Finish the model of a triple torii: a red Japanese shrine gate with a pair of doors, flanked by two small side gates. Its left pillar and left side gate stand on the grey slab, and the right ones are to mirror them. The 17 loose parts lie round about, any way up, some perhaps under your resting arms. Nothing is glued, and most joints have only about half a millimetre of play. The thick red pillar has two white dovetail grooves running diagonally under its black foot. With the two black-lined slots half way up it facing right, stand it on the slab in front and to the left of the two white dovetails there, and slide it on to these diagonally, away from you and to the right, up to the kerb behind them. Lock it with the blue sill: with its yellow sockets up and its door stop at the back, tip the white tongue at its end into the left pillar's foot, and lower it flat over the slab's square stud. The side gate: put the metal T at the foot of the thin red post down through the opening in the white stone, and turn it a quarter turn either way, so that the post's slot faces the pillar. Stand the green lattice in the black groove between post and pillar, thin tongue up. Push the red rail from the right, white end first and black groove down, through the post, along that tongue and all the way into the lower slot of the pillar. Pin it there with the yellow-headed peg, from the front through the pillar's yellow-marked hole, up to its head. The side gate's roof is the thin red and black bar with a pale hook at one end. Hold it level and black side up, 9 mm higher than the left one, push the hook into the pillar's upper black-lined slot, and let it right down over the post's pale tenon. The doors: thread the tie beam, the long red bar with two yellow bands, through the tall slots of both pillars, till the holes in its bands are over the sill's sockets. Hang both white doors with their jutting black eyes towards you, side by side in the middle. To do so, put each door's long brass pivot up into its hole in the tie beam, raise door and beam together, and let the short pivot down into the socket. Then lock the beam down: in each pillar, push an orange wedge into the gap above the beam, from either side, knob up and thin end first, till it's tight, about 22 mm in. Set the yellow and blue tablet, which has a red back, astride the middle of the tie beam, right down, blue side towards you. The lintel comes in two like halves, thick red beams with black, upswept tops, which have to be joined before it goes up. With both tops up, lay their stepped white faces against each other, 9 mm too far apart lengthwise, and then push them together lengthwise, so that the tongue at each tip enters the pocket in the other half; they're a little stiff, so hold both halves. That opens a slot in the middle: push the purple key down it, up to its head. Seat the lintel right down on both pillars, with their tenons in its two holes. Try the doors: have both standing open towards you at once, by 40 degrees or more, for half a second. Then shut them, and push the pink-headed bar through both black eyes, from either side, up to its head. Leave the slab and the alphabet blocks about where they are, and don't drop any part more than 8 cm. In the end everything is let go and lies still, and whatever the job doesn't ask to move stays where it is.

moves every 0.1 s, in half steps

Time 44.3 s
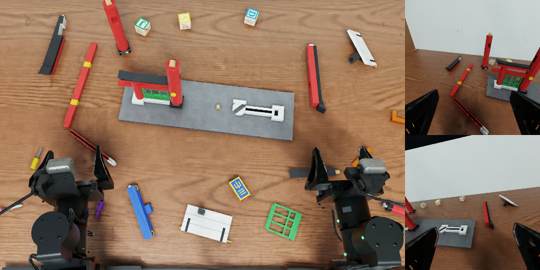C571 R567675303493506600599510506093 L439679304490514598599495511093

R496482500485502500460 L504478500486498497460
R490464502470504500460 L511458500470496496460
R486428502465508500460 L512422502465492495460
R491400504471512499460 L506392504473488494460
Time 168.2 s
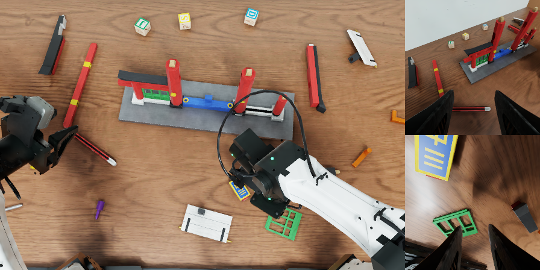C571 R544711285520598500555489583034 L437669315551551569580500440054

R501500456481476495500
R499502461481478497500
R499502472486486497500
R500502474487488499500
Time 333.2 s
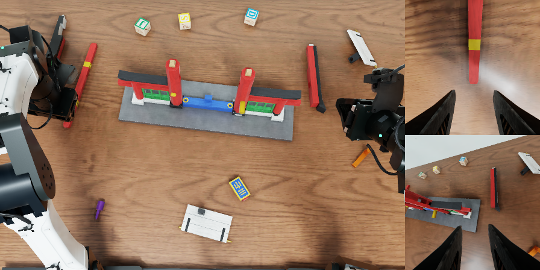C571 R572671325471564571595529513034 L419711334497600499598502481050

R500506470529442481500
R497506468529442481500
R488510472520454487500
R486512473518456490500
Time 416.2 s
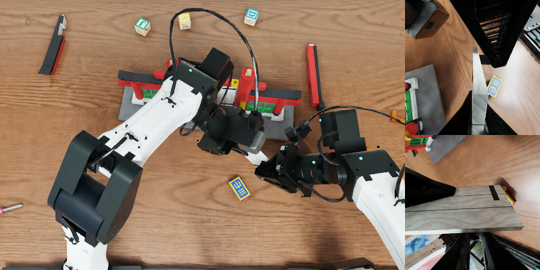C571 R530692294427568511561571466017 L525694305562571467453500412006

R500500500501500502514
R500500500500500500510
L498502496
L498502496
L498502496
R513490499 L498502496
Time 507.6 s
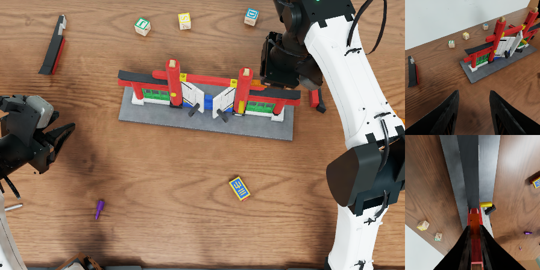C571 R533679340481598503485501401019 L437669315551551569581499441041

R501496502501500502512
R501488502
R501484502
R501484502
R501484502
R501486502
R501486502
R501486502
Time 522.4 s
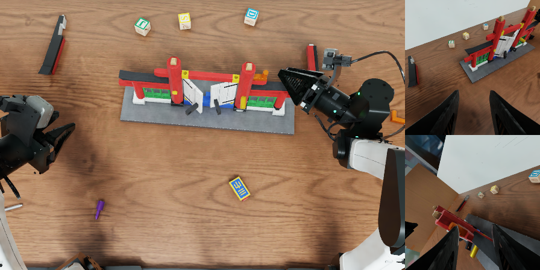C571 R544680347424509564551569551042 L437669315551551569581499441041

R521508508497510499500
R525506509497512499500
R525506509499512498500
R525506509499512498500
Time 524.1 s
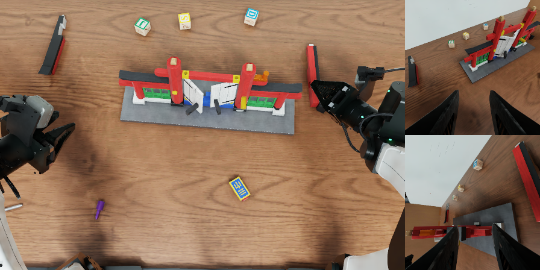C571 R566691343446540574554584494042 L437669315551551569581499441041

R573470503476530506500
R573472503476530506500
R573474503476530506500
R573476503476532504500
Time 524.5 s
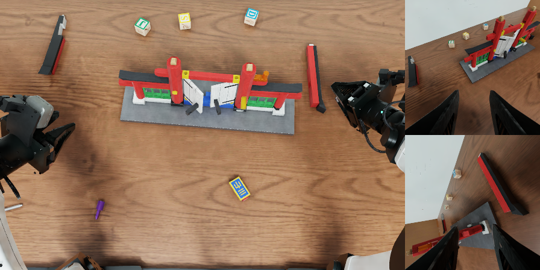C571 R578693342456554572547582467042 L437669315551551569581499441041

R573480503476532504500
R573488503472532505500
R575498503470532506500
R577508502466532508500
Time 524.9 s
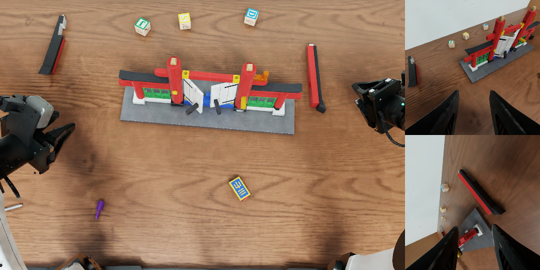C571 R589693340466567566538574444042 L437669315551551569581499441041

R576514500466532506500
R577514502466534506500
R577514502466534506500
R578518499466534506500
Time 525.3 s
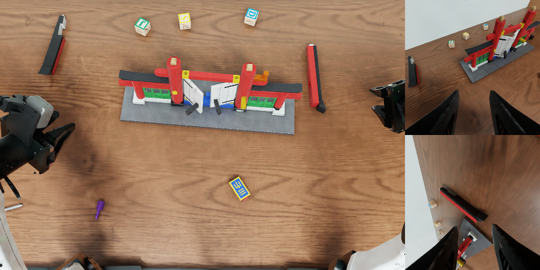C571 R600697339472580554524560424042 L437669315551551569581499441041

R578520499466534506500
R577522497464534507500
R577522497463536505500
R579524497463536505500
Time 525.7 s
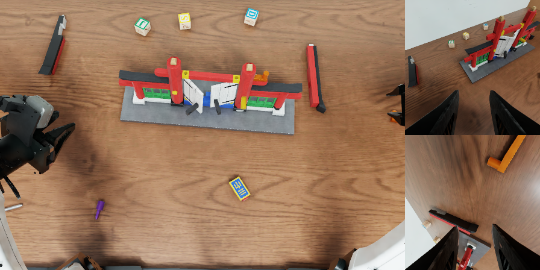C571 R611701337476589538508541409042 L437669315551551569581499441041

R578526495463536505500
R580530494462536503500
R577530493464536502500
R558520497476528499500
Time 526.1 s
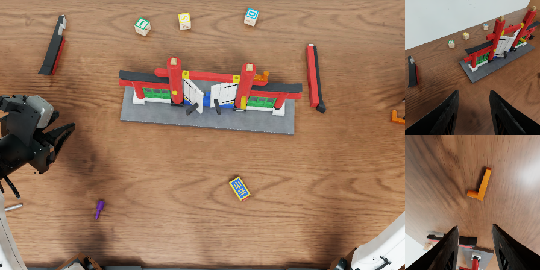C571 R622706336478595521492520402042 L437669315551551569581499441041

R549516498478524501500
R542512497479522502500
R543516499481522502500
R540518496483520501500
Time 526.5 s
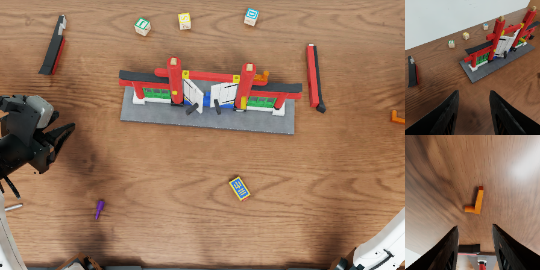C571 R628708335477597512484508402042 L437669315551551569581499441041

R533514497485518500500
R528510499487516501500
R525510498489514500500
R523512499491514499500
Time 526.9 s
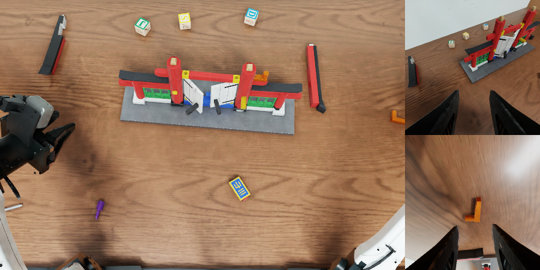C571 R632710335477597507478501402042 L437669315551551569581499441041

R523512497489514500500
R520510496490514502500
R516508497494512501500
R512506497497508499500
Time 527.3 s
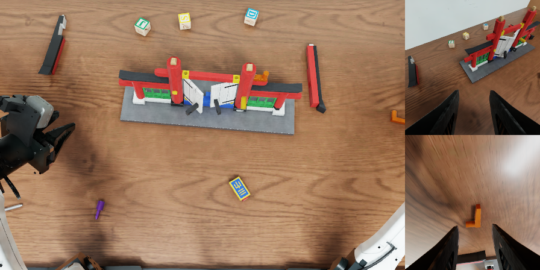C571 R634711335477597503475497403042 L437669315551551569581499441041

R508502499498506501500
R504502500498506501500
R504504500500506500500
R504504498498506501500
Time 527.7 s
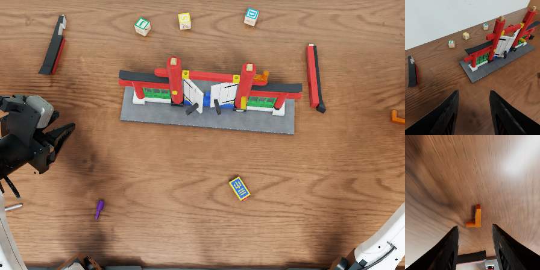C571 R634711335477597503474497403042 L437669315551551569581499441041

R503504497
R504504498
hold
hold
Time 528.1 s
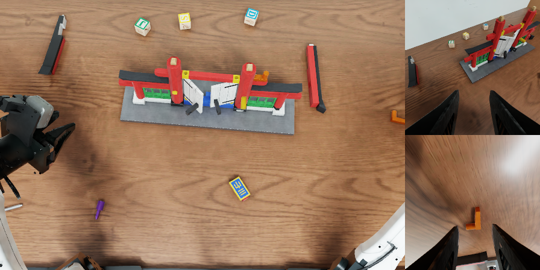C571 R635712334477597503472496404042 L437669315551551569581499441041

hold
hold
hold
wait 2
R488512503503500501500
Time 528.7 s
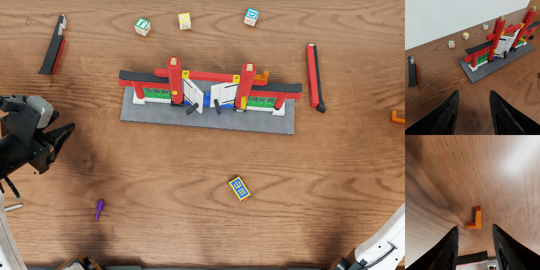C571 R635712334477597503472497404042 L437669315551551569581499441041

R478524505505500502500
R468532501
R465514500505500502500
R472494505511502500500
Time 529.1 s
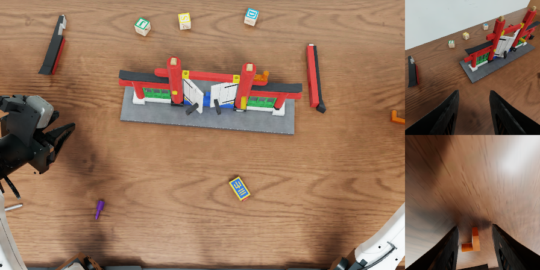C571 R634721333476597502470494405042 L437669315551551569581499441041

R473478509513500499500
R472482510509498501500
R472488512507498501500
R472494512505498502500
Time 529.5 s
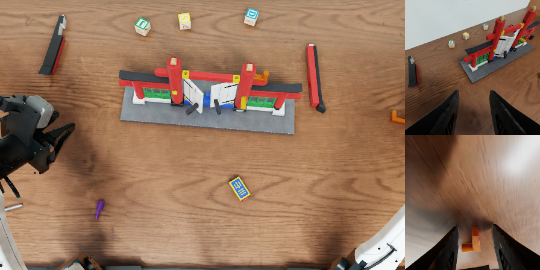C571 R633721333477597504469497405042 L437669315551551569581499441041

R472494512505496502500
R471500513505496502500
R470504511505496502500
R470504511503496503500
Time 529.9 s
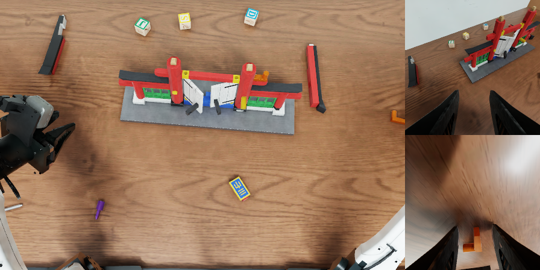C571 R633722333478597506469498405042 L437669315551551569581499441041

R469504509502496504500
R469502509502496504500
R469502509502494504500
R471502508502494504500
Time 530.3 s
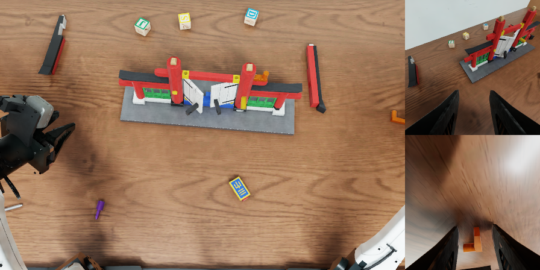C571 R633722333478597506468499405042 L437669315551551569581499441041

R471502508502494504500
R472502505502496504500
R477502503
R487502499
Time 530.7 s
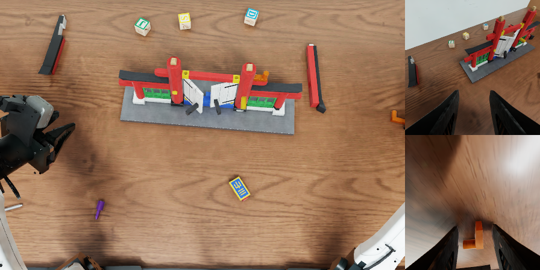C571 R630722335477597507470500405042 L437669315551551569581499441041

R492502497
R494502496
R497502497
R498502496
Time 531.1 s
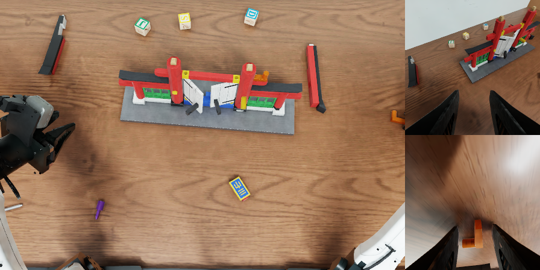C571 R630722335477597507470500405042 L437669315551551569581499441041

R498502496
hold
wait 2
R497502497
R494502496501498502500
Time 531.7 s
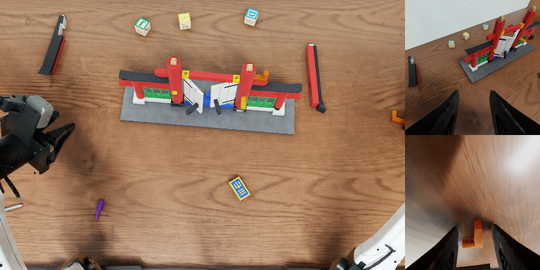C571 R630722335477597507470500405042 L437669315551551569581499441041

R494502496
hold
hold
hold
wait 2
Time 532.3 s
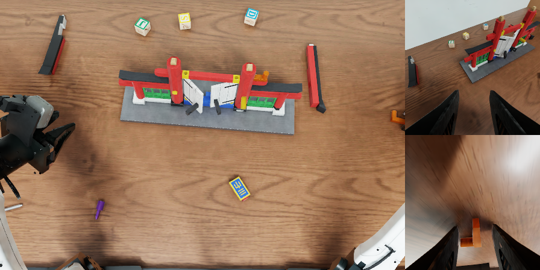C571 R629722334476597508470500405042 L437669315551551569581499441041

R502502499500500500466
R502502499500500500466
R504502498499500498485
R506502499
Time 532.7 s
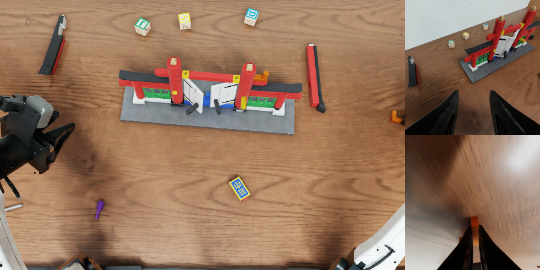C571 R628722334474596508470500405009 L437669315551551569581499441041

R506502499
R506500499
R506500499499500498490
R506500499499500498490
R506500499501500497492
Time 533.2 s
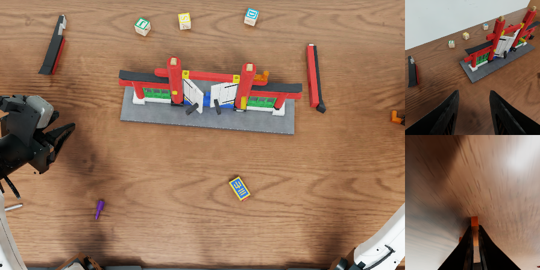C571 R628722334475596508470500405009 L437669315551551569581499441041

R504500500501500497492
R504500500499500498492
R504500500
R504500500
R504500500
R504500500
R504500500
R504500500
R504500500
R504500500
R504500500
R504500500
R504500500
R504500500
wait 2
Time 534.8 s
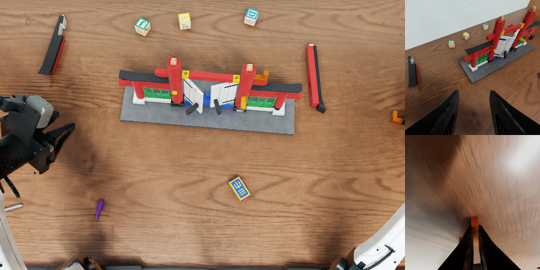C571 R628722334476597507470500404009 L437669315551551569581499441041

hold
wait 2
R499476498500498500492
R498450496
R471442493506492499492
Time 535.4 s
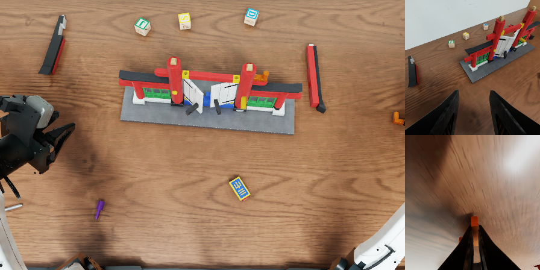C571 R629720333476597504471497404009 L437669315551551569581499441041

R446440495518488501492
R424436489520486502492
R410428493528484503492
R404434495530484504492
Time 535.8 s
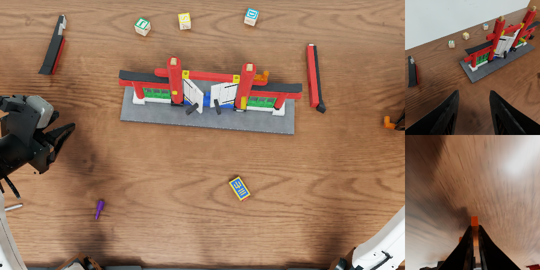C571 R620717329477597506478501403009 L437669315551551569581499441041

R395444488530484509492
R417454494524488509492
R416454492524488509492
R412456492525486509492
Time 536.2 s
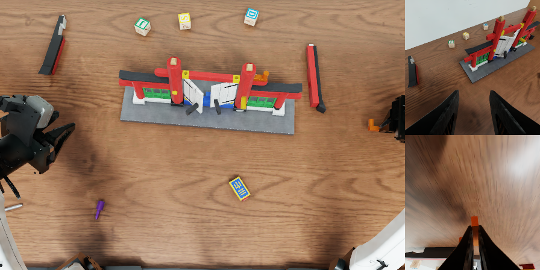C571 R609716326476596512484508402009 L437669315551551569581499441041

R395454484526484511492
R417454494524486511492
R418456492524486511492
R413462489526486511492
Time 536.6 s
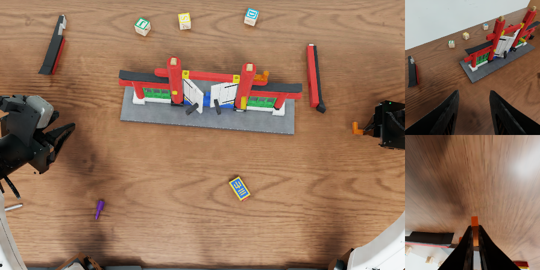C571 R598714324474595517491516402009 L437669315551551569581499441041

R394460480527484512492
R415460489523488512492
R416460488523488512492 L517506493497496497490
R411464486525488513492 L536512487492492492490
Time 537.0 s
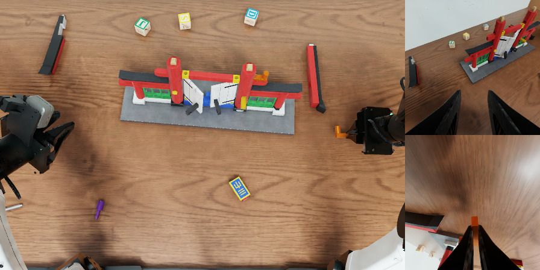C571 R587713322472593523499524403009 L438669315551551570581500441034

R394464476523486514492 L549518477487488490495
R416464482520490516492 L535518481485488489500
R416466482520490516492 L539524479479484487500
R411468479522490515492 L551532476477482486500
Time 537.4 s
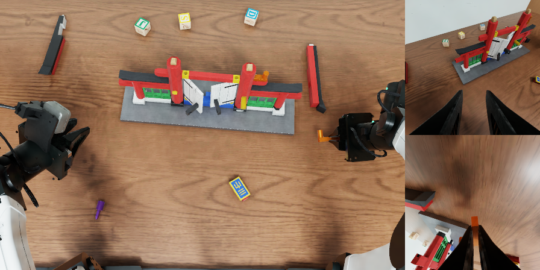C571 R575711319469591529506532405009 L446671312551552569582494443032

R394468471522486515492 L566536467474478485500
R419468478517490514492 L542528476479478487500
R421470477515490515492 L538532477474474485500
R413474474518490516492 L544538477471472484500
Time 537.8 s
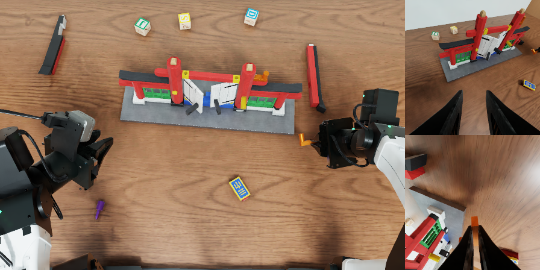C571 R564710317466588533512539409009 L457674307551554567584485448032

R397472468520486516492 L557542471471470484500
R423474472515490515492 L532532482477472488500
R426476471513492514492 L526534485475468487500
R419478469514490513492 L536536482475466487500
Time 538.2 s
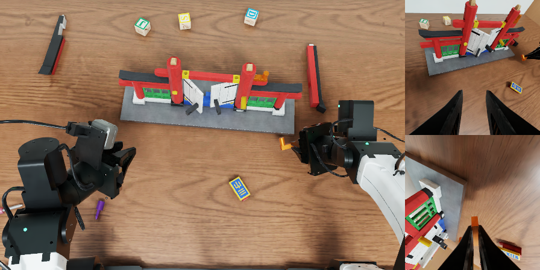C571 R552708314461584538518547414009 L467677303551557565586474455032

R404476463517486514492 L550544474472466486500
R433478470512492512492 L523532488478466490500
R436482468509494511492 L518534492479462492500
R428482468514492512492 L530536489479462492500
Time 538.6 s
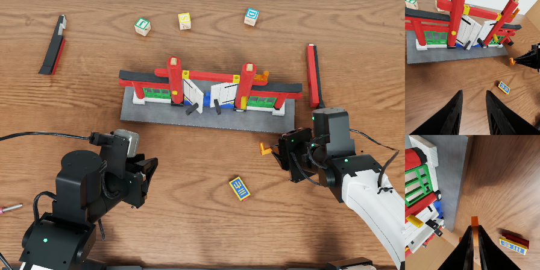C571 R540707312456580541523554419009 L478681298551560562586465463032

R412480462515488511492 L545542478476464489500
R438484466509492511492 L518532492481464491500
R441486469508494509492 L516532497482460493500
R436484468513492510492 L528536495482462493500
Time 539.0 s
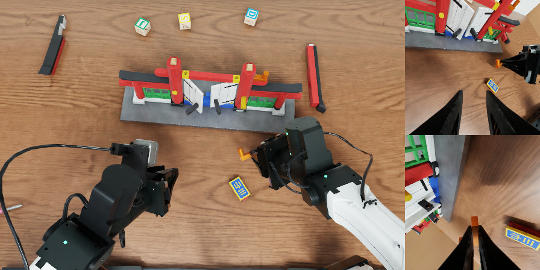C571 R528705309452576544527560425009 L487684294551563559586456473032

R426482464513490510492 L539540490480464493500
R445484467510494509492 L523536497482464494500
R456488473508496509492 L508528509489468496500
R464492476508496508492 L501520517497472497500
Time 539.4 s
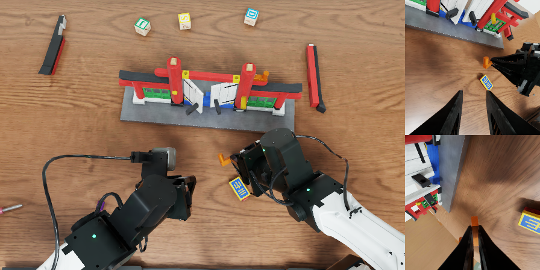C571 R517704306448572546530566431009 L494689292547567557586451486032

R466496476505494507492 L501520517499480498500
R472502475502494506492 L499522513498484501500
R479506476501496506492 L496524511497486503500
R483506477500496504492 L494522507500488504500
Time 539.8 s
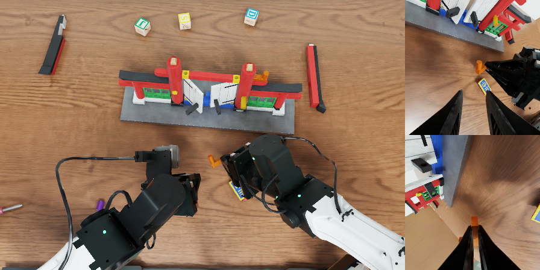C571 R513703305446569548530569435009 L496691293546567558586449491032

R483504477500496504492 L494518507500490504500
R483504477500496504492 L495518509502490504500
R483504477500494504492 L497518508500490504500
R488506477500496504492 L494518507500492504500
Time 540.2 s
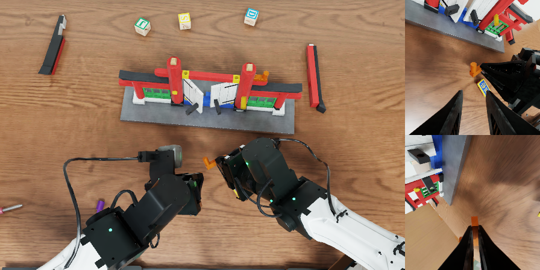C571 R510703304445568549531571436009 L498692293546568558586449492032

R493504479498496505492 L492514506502492504500
R498504479497496503492 L490510507502492504500
R498502481497496503492 L489512505502492504500
R498502481497496503492 L487512506502494506500
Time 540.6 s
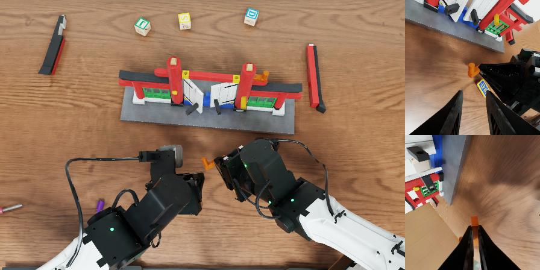C571 R509704304445568549531571437009 L498692293546567558585448493032

R498502481496496506492 L487512506502494506500
R498500486498496505492 L489510505502494506500
R496492491499496507492 L493506503
R493488494501498506492 L496502502
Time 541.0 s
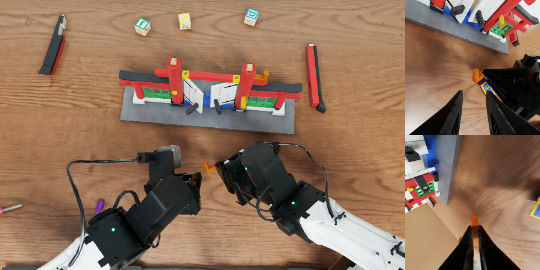C571 R510705302445569548531570436009 L497694294542568560587450495032

R494488496
R497494497
hold
hold
